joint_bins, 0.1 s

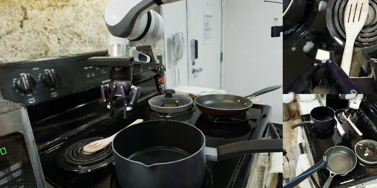R joints 12 40 -7 -74 21 113 73, 730 154 145, -3 27 -96, 96 26 4, 47. Camera 301 557 364, 61 -75 -26, -79 -61 -9

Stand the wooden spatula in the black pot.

128 129 128 130 128 128 130 138
